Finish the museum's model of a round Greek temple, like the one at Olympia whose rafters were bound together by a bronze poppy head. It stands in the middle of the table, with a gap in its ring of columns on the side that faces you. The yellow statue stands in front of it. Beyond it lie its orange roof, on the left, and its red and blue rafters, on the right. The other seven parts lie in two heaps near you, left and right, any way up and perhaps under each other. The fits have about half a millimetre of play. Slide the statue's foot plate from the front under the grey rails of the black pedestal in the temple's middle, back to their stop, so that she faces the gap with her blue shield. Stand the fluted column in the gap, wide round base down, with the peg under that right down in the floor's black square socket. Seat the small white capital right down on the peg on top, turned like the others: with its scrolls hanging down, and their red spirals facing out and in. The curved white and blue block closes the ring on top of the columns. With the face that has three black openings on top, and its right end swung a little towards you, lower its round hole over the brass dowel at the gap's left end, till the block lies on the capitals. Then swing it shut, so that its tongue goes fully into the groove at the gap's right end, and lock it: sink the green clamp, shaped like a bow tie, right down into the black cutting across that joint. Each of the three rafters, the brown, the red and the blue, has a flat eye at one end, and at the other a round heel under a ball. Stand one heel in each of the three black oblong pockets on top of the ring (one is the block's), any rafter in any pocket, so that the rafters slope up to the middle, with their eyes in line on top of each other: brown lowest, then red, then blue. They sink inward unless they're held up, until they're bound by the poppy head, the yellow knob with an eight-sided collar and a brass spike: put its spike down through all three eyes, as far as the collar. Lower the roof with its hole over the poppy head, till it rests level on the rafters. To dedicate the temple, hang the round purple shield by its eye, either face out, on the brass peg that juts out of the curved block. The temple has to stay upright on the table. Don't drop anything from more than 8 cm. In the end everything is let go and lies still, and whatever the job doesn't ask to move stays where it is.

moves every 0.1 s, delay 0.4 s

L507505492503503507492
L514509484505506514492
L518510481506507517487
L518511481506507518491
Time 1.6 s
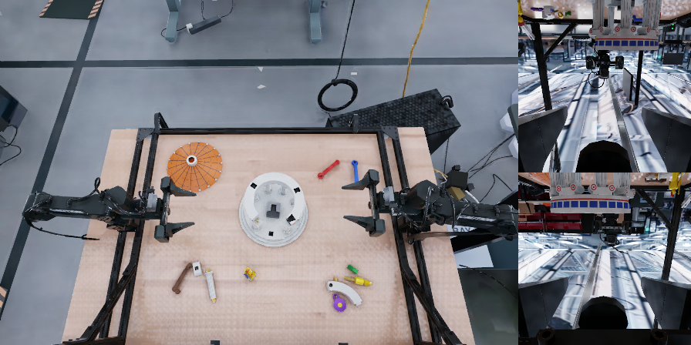C566 R559708324400499505495502400081 L455712321600504501499501600081

L518511481506507518487
L518511480507507517492
L517512480507508517488
L517512480506508517491
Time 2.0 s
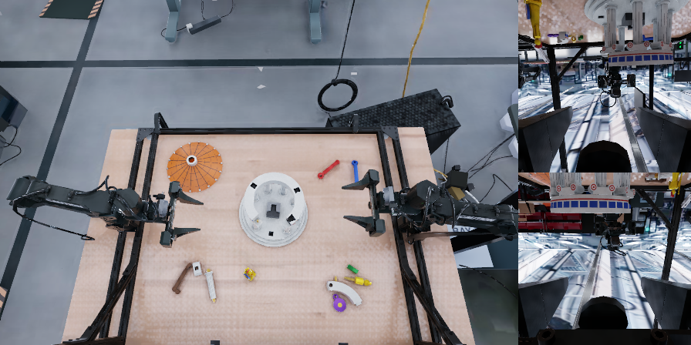C566 R559708324400499505495502400081 L461716314596526493509494599065

L517511481506508518487
L517512480506509518491
L517511481506509517489
L517512481506509517493
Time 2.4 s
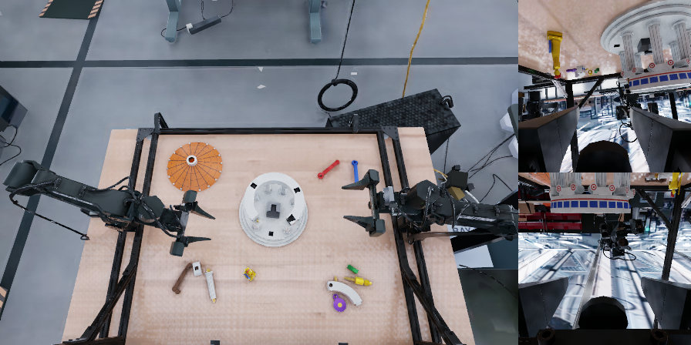C566 R559708324400499505495502400081 L468721307585550488521488597051

L516511480505509517494
L516511480506509517500
L516511480506509517500
L516512480505509518500
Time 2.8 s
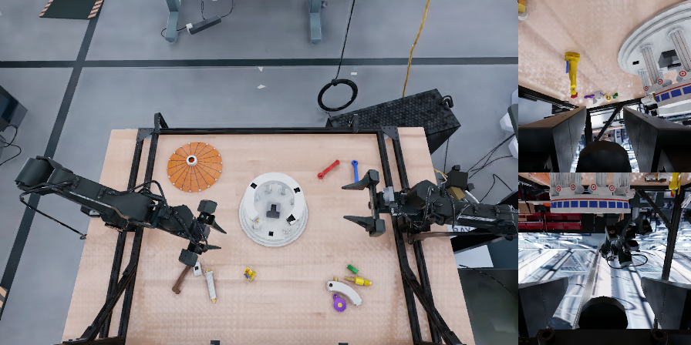C566 R559708324400499505495502400081 L475726299569571483535488593037

L515510482504508516500
L513509486504507513500
L510507488503506511500
L505504493502504506500
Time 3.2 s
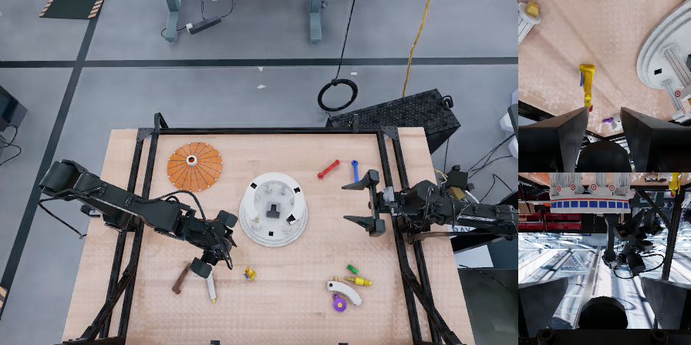C566 R559708324400499505495502400081 L482731292547586482549491587034

L503504494502503505500
L504504494502503506500
L505503493501503506500
L504503495501502504500
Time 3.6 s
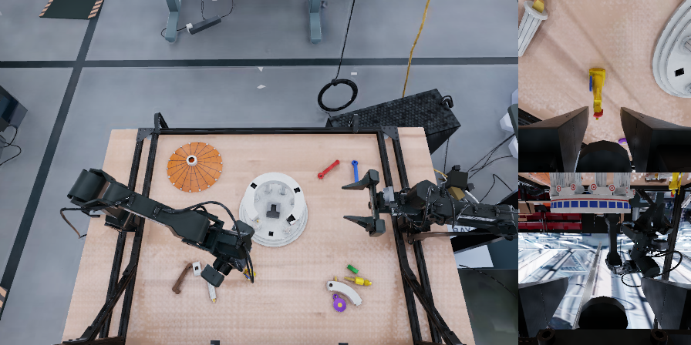C566 R559708324400499505495502400081 L486734287532593482557496582034

L503503495501502503500
L502503496501502503500
L502502495501502503500
L503501496501502503500
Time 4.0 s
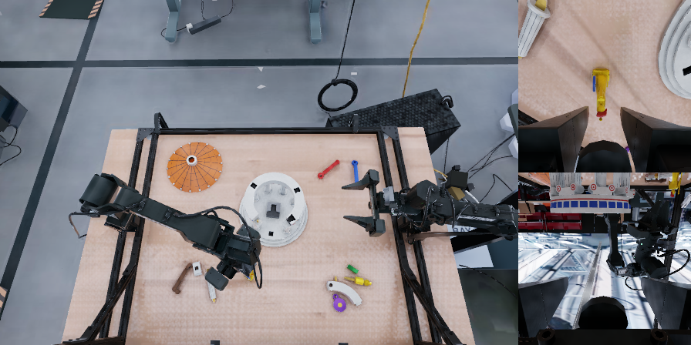C566 R559708324400499505495502400081 L488735285525595483560498580034

L503501496501502503500
L501501498
hold
hold
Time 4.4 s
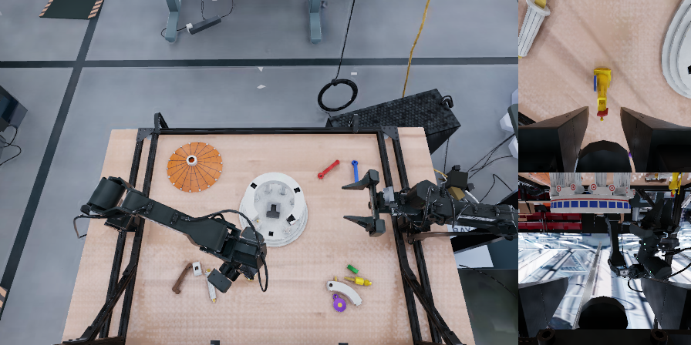C566 R559708324400499505495502400081 L489736284521597484562500579034

hold
L501508497
L503513496
L503515496499500500500
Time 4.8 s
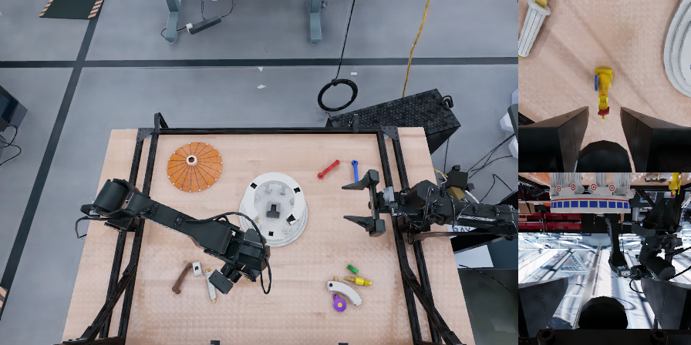C566 R559708324400499505495502400081 L489736283519597485563500578034

L502509498
L501507498
L501507499
L501507499
L501506498
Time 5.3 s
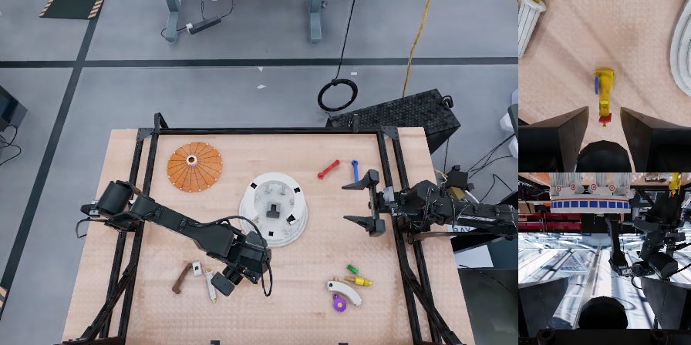C566 R559708324400499505495502400081 L490741282519597484563501578034

L501506499
L501506499
L501505499
L500504499
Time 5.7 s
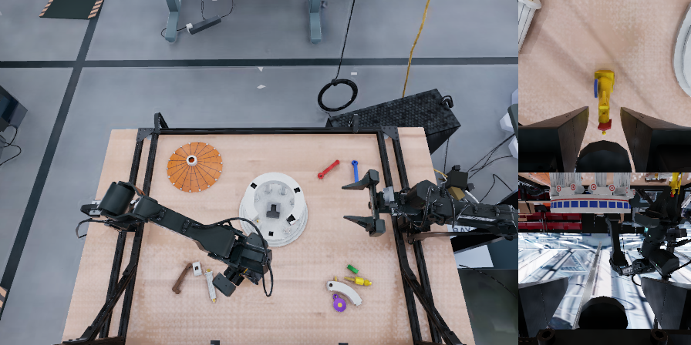C566 R559708324400499505495502400081 L491743282519597484563501578034

L500502500
hold
L499500500500500500466
L500500500500500500466
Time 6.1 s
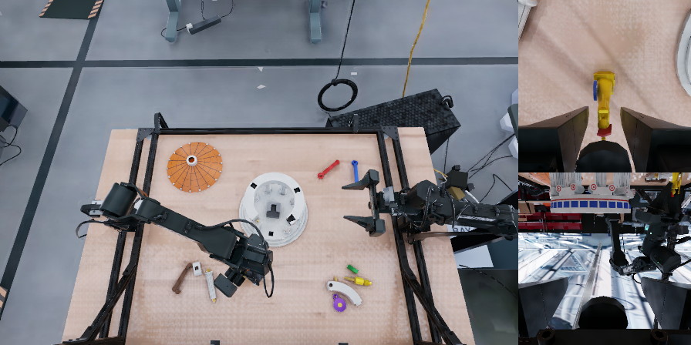C566 R559708324400499505495502400081 L491745281519597484563501578034

L499501500500500500479
L501499499500500499488
L500500500500500500488
L500500500500500500488
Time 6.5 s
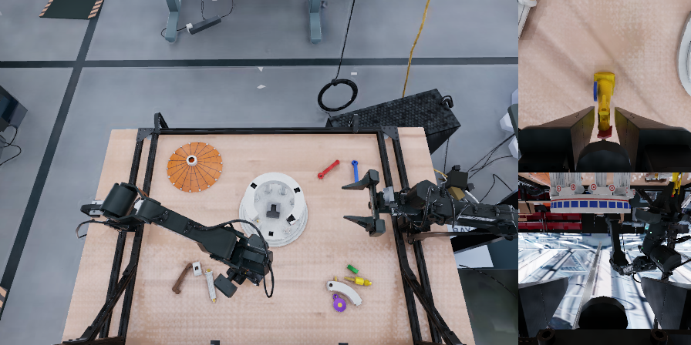C566 R559708324400499505495502400081 L491746281519597484563501578013

hold
hold
hold
hold
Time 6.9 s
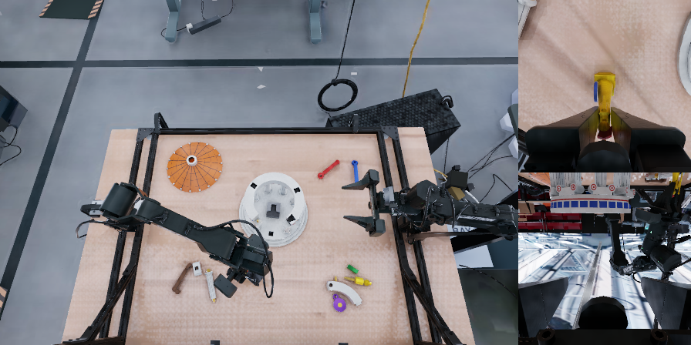C566 R559708324400499505495502400081 L491745281519597484563501578013

L500485501
L500469501
L508466515500493500490
L516471529500486500490
L519485536500483500490
L518495534500485499490
L514500528500487500490
L515500528500487500490
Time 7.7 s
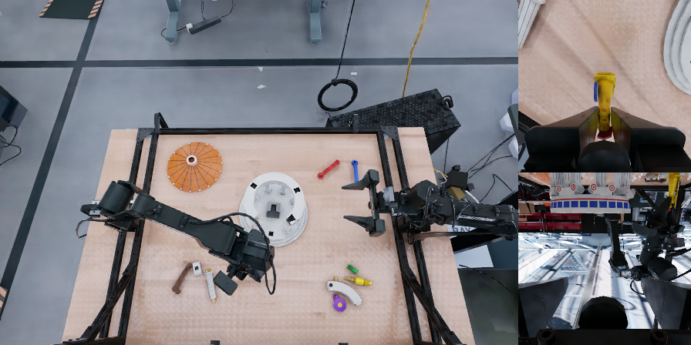C566 R559708324400499505495502400081 L494734287520597485556501583013

L517499531500486500490
L516499529500487500490
L515500530500487500490
L514500528500489499490
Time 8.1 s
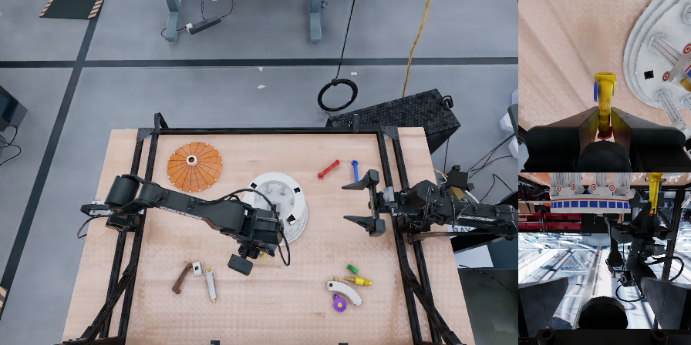C566 R559708324400499505495502400081 L501733299523597490538501592013

L513501526500490500490
L508500517500493500490
L505501514500496500490
L503503513
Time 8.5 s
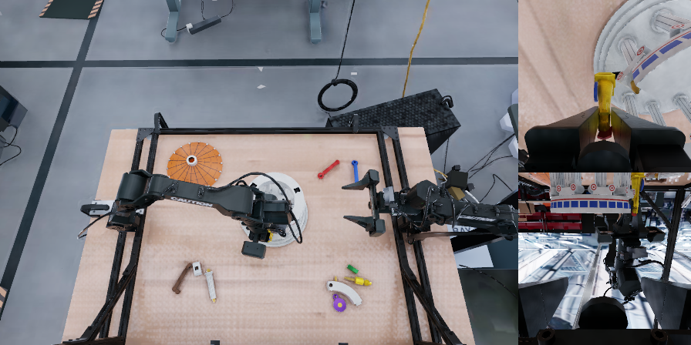C566 R559708324400499505495502400081 L507734311524597494521501598013

L503502514
L502502511
L502501507
L502501507
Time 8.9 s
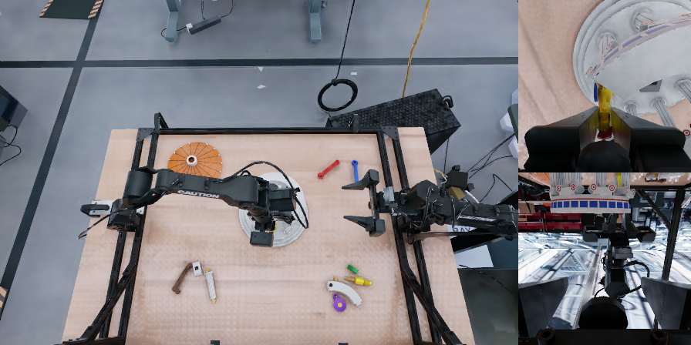C566 R559708324400499505495502400081 L509734318524597496514500599013

L502500505
L501501505500499500490
L501500505
L501500504
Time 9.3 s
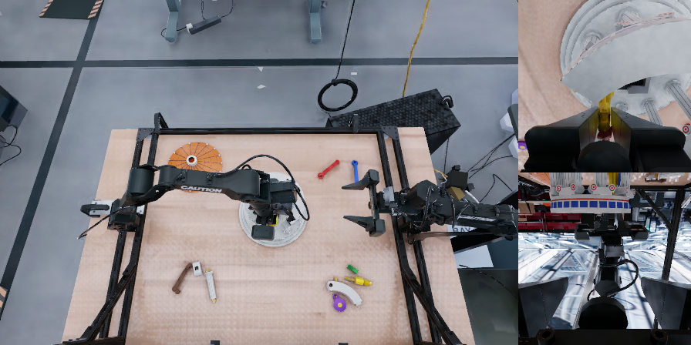C566 R559708324400499505495502400081 L510735322524597496514500599013

L501501504
L501500502
hold
hold
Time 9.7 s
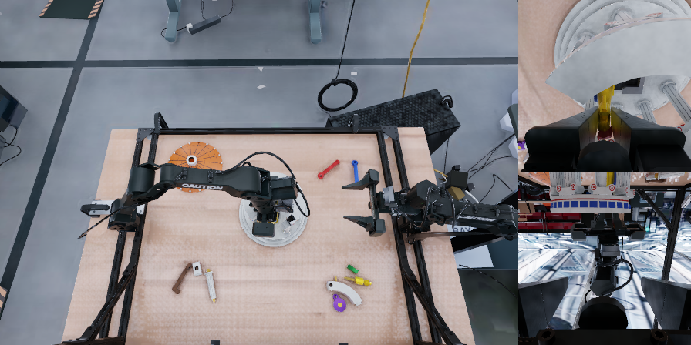C566 R559708324400499505495502400081 L510736324524597496513500599013

hold
hold
L500502504
L500505507
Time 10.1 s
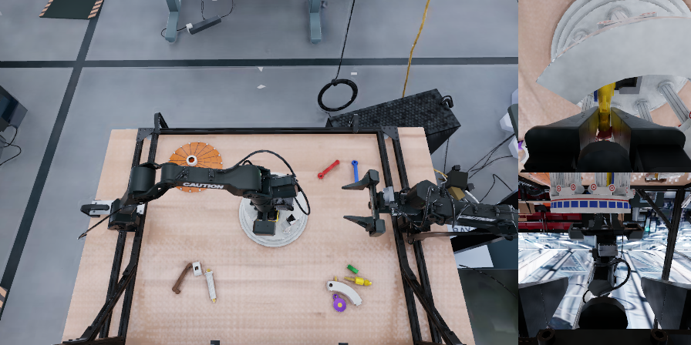C566 R559708324400499505495502400081 L511736325524597496513500599013

L500504510
L501501509
L501500509
L501501509
L501501508
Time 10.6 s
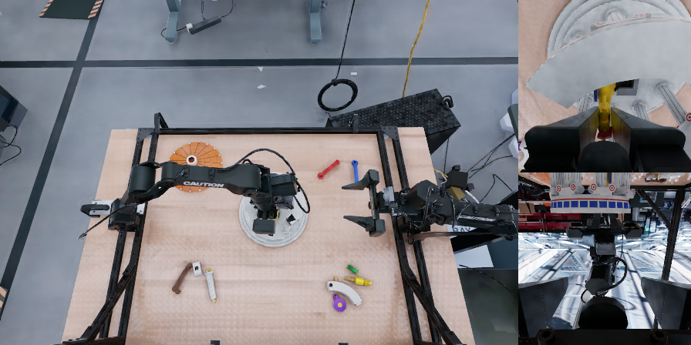C566 R559708324400499505495502400081 L511737327525597496513501599013

L501501505
L500502505
L500500506501500500490
L501501506
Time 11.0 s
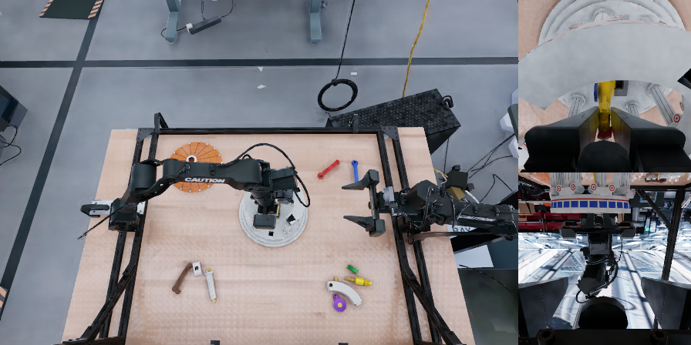C566 R559708324400499505495502400081 L511737330525597496513501599013

L501501505
L500501503
hold
hold
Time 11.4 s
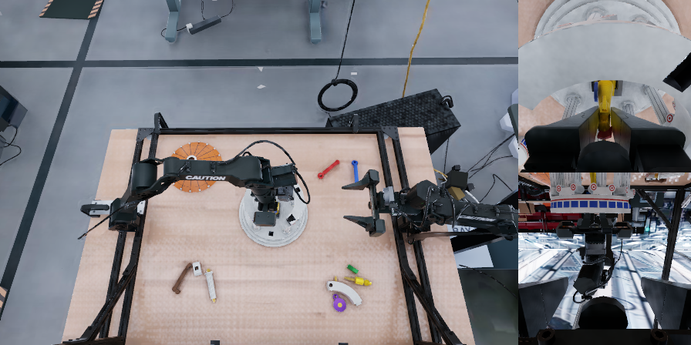C566 R559708324400499505495502400081 L511737332525597496513501599013

hold
L500501501501500501514
L500500501501500500510
L501500501501500500508
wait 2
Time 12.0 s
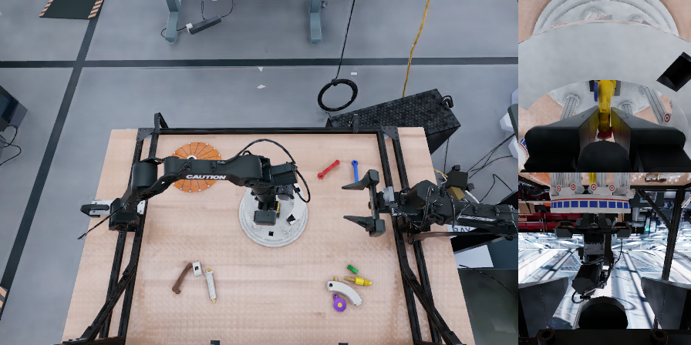C566 R559708324400499505495502400081 L511737332525597496513501599013

hold
L496488500
L493476499
L488474488501505500500
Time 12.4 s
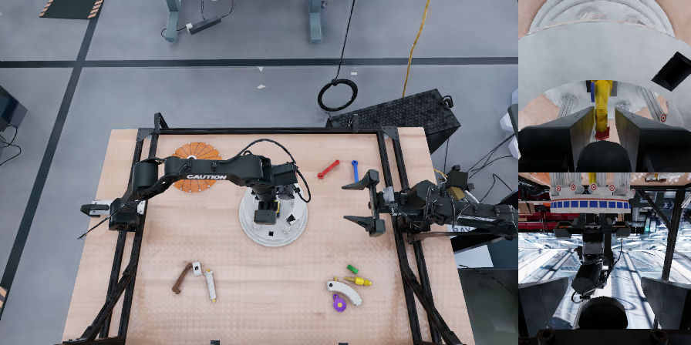C566 R559708324400499505495502400081 L511737333524597498513499599022

L485479477502511501500
L488489480502510502500
L488493478503510502511
L487493473505513501511
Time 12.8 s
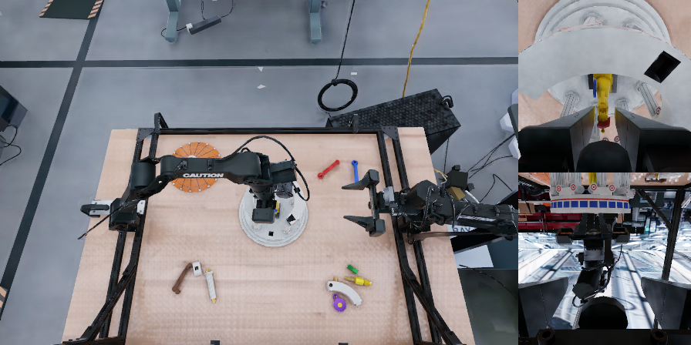C566 R559708324400499505495502400081 L509730332524597497514499599022

L488494475504512501507
L487495475504512502500
L485496473505514502500
L488496477504512502500
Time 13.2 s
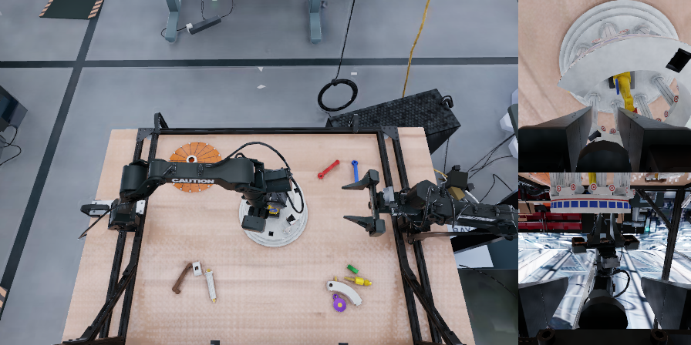C566 R559708324400499505495502400081 L504726321522598498531495595032

L488500479504513502500
L485501478505515502500
L481506475506519502500
L481508478506519502500
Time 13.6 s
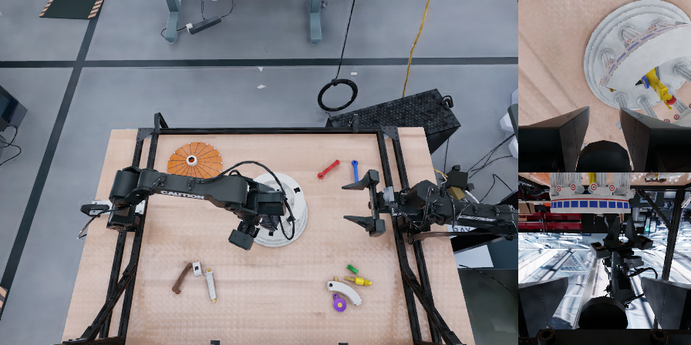C566 R559708324400499505495502400081 L499724311519598499549491587032

L482512483506518503500
L483514485506518502500
L483517488506519502500
L483518489506519502500
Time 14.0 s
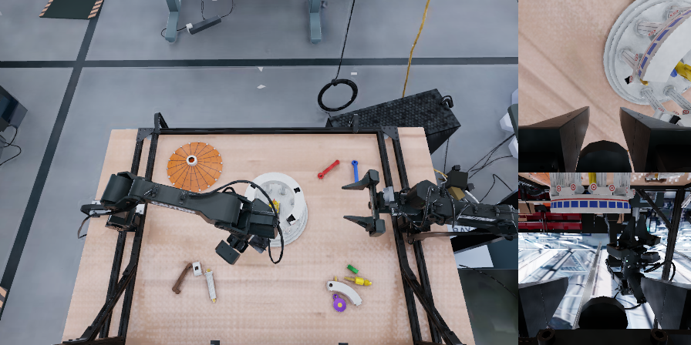C566 R559708324400499505495502400081 L492726302516599502567488573032

L484519493506517502500
L486518495505515502500
L490514496504512501500
L495507499502506501500
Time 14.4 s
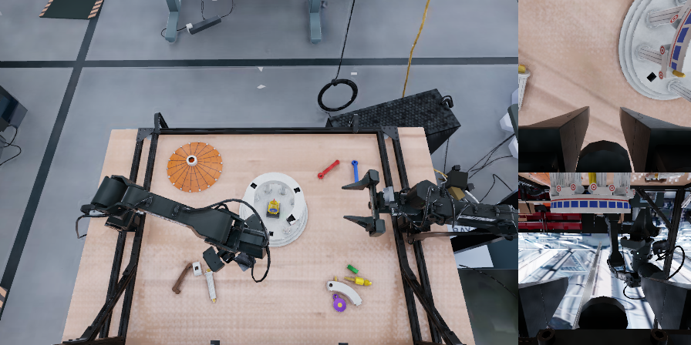C566 R559708324400499505495502400081 L485732297514599505584486552032

L496506499502505501500
L495507499502506501500
L494508499502506501500
L496506499501505500500
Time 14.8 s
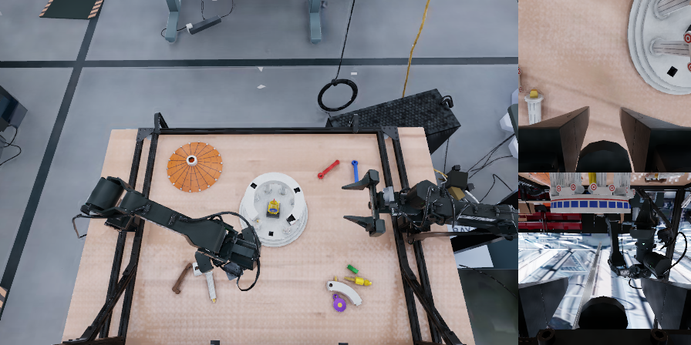C566 R559708324400499505495502400081 L480738295513599508592485536032

L496505499501504500500
L497504499501503500500
L497503499501503500500
L497504500501503501500
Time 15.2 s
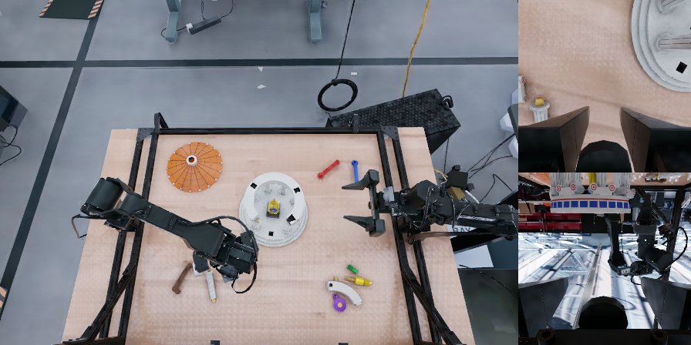C566 R559708324400499505495502400081 L478741295512599509595486529032

L497504500501503501500
L499502500
hold
hold
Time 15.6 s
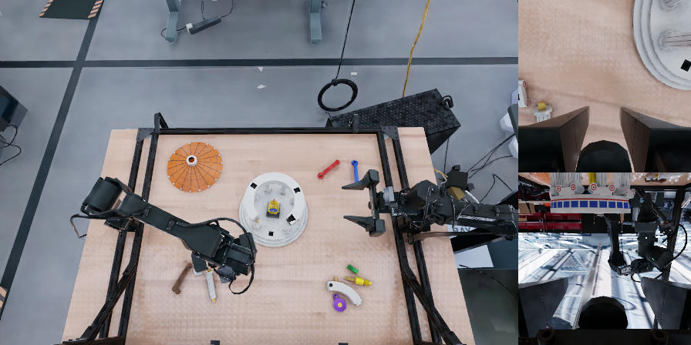C566 R559708324400499505495502400081 L477742294512599510596486525032

hold
L491504489
L482508477
L486507482
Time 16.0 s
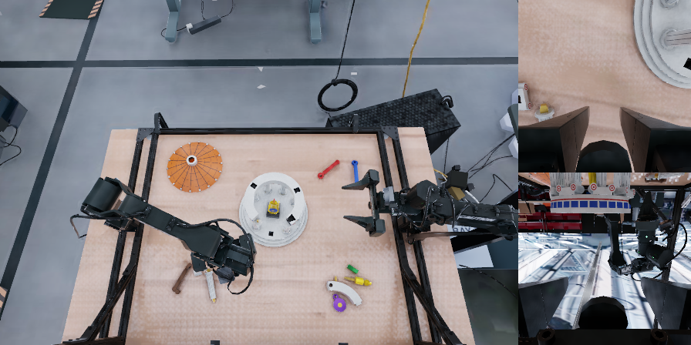C566 R559708324400499505495502400081 L477742294512599510596486524032

L487507483500501500500
L483508478
L479509475
L480510476
L482510477
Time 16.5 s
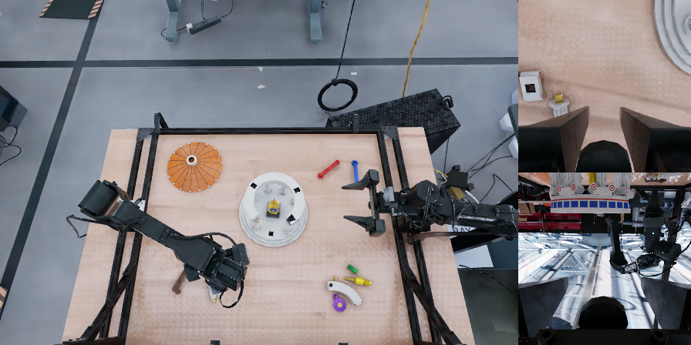C566 R559708324400499505495502400081 L472745287512599510596486523032

L483510479
L489507487
L496510495
L499514498
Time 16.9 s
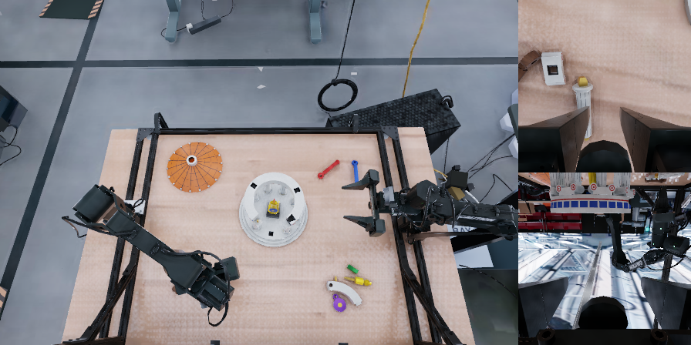C566 R559708324400499505495502400081 L463749277513599510596485522032

L500515500
L500509500
L500507501
L500507500
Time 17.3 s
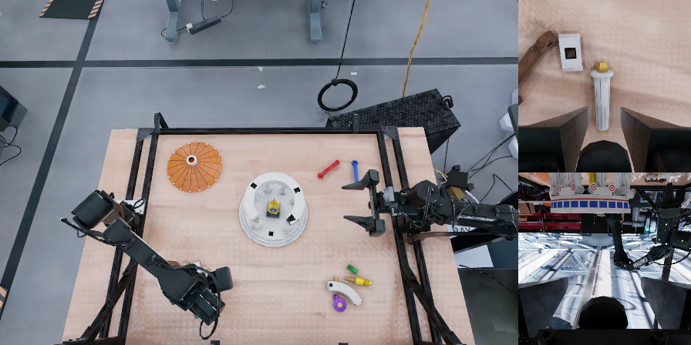C566 R559708324400499505495502400081 L461753273513599510596485522032

L501507501
L501507501
L501506501
L500506501
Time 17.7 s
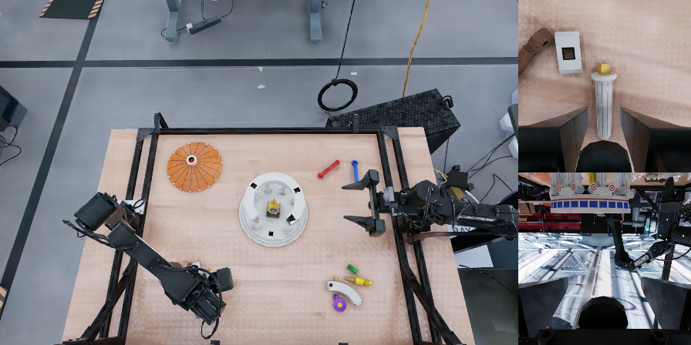C566 R559708324400499505495502400081 L461756273513599510596485522032

L500506501
L500504500
L500502500
hold
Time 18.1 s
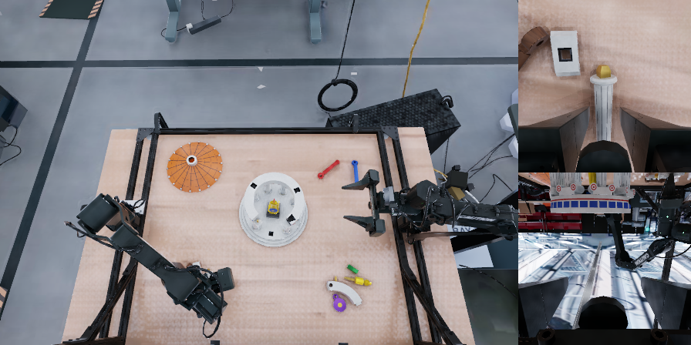C566 R559708324400499505495502400081 L461758274513599510596485523032

L500500501500501501467
L500500500500501501467
L500500500500500500480
L499500500500500500483
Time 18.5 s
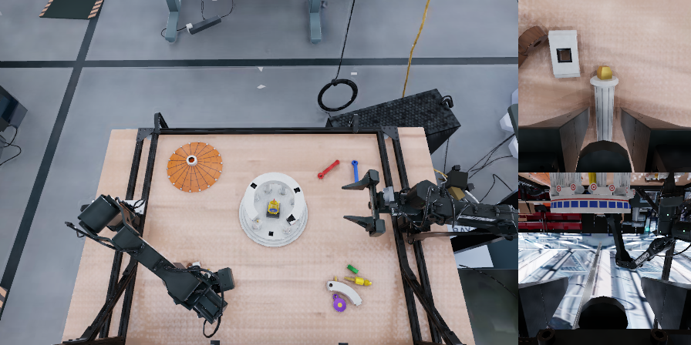C566 R559708324400499505495502400081 L461759274513599510596485522032

L500500500500500500483
L500501500500500500483
hold
hold
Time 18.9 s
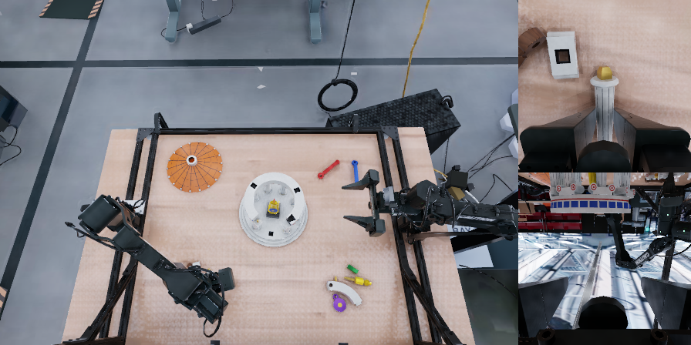C566 R559708324400499505495502400081 L461759274512599510596486522018

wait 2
R497500496498501498493 L500494500
R494501492496501494493 L500488500
R494500491495502493495 L501484500
R494501491495502493500 L501483500
R493502492496502494500 L501485500
R493502492496503493492 L504485500496499498490
R493501490496503493492 L507486500493498497490
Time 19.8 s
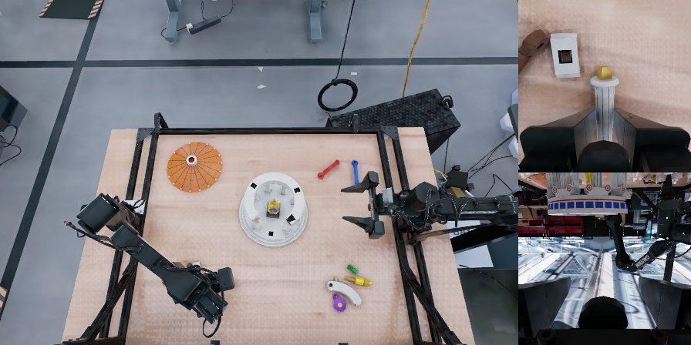C566 R557708321400504506494498400075 L461756274512599511597486522018

R492501489496503492495 L507486500492497497490
R492501490496503492500 L507486499493497496490
R494501491496503494500 L506489499494498497490
R493502491497503494491 L507492500494498497490
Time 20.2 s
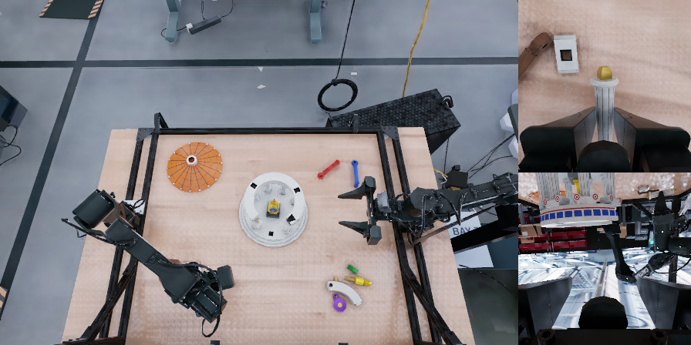C566 R554708318401514509490493401068 L463750274514599506596485524018

R492502490498503493491 L507494500493498497490
R491501488497503492494 L508494500493498496490
R492502488497504492500 L508493500493498496490
R493501490498504493500 L507495500494498497490
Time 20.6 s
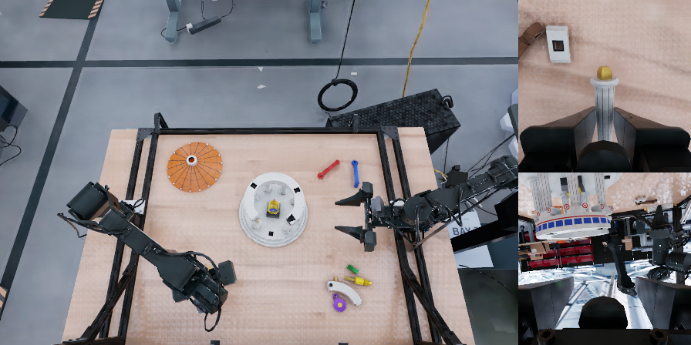C566 R551709314404524511486489402065 L465746274518598498594484529018

R493502490499503493490 L507496500494498497490
R492502489499503493490 L507496500493498496490
R492502488499504493494 L507496499493499496490
R491501488499504493500 L507495499493499496490
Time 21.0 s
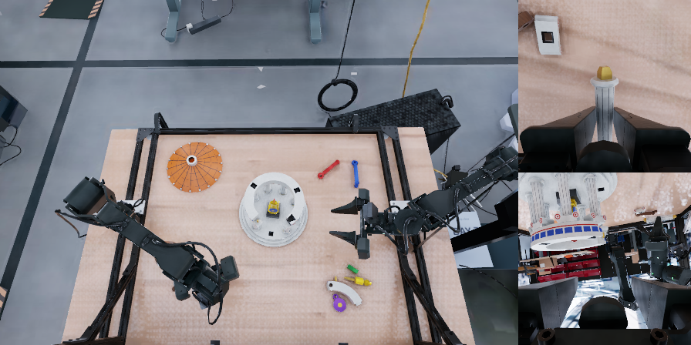C566 R548710309408536515480488403059 L468744274523597490593482533018

R491502488500504493500 L507496500494498497490
R494501492500503496500 L505498500496499498490
R495501493501503496489 L505497499496499497490
R493501490501503495489 L506496500495499496490
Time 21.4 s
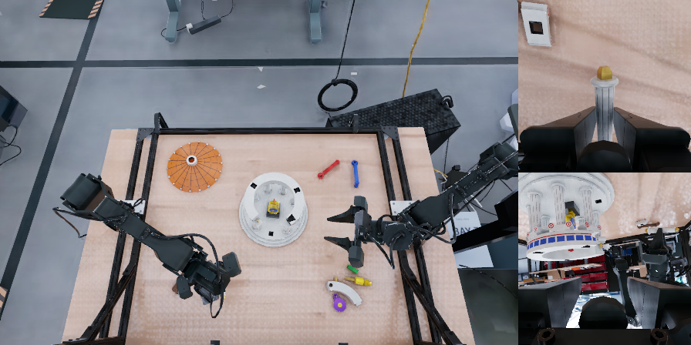C566 R545711304412545519474489404050 L471743274528594482591481537018

R492501488502504494493 L506496500494499496490
R492502489502505494500 L506496500494499497490
R491501488502504495500 L507496500494499497490
R492501489501503495500 L507496499494499496490
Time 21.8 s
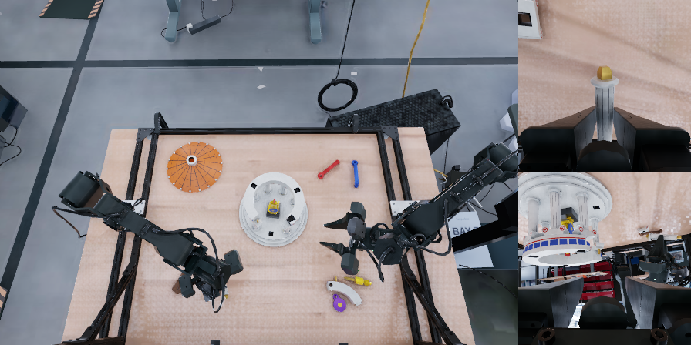C566 R542711301417550523469492405041 L473742274532592476590479540018

R492501489502503495491 L506496499495499496490
R492502489503504496491 L506496500495499496490
R491502489504504496494 L506496500495499496490
R492501488504503496500 L506497501495499497490
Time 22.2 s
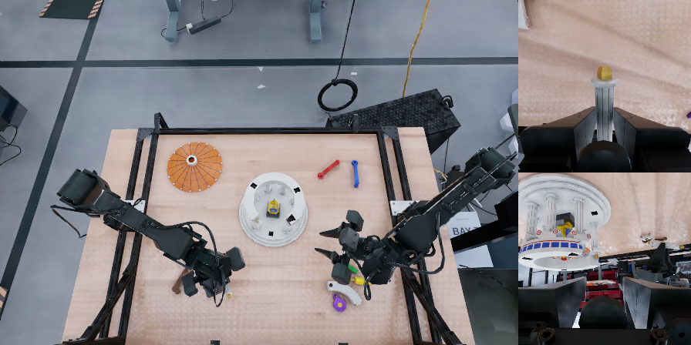C566 R539712296422556528464497407040 L476741274536588469588479543018

R492501488504503496500 L507496500495499496490
R492501488504503496500 L506496500495499496490
R493501491503503497500 L505496500496500497490
R493501491504502498500 L505497500496500497490
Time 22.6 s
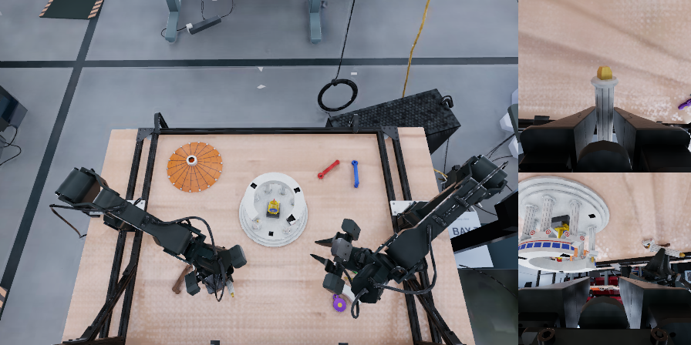C566 R535712292427559535460504409032 L478740274541584464586478545018

R492501489506502498500 L505497500496500497490
R492501488506502498500 L506496500495499496490
R492501488505503499500 L506496500495499496490
R491501488506502499500 L506496500495500496490
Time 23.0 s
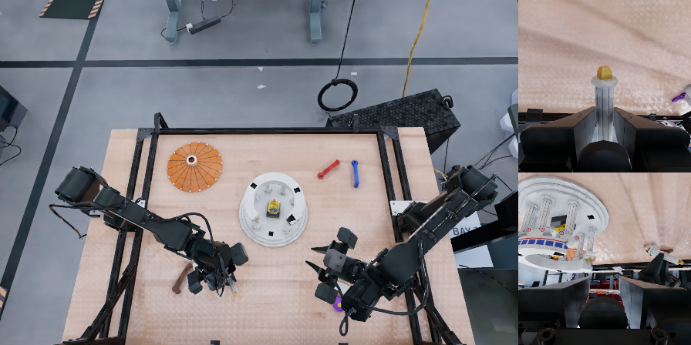C566 R532712287431560540457510410032 L480739274544580459585477548018

R491501489506502498500 L506496500496500496490
R493501491505502498500 L505497500496499497490
R493501491505501500500 L505497500496499496490
R492501489506501501500 L507496500496500495490
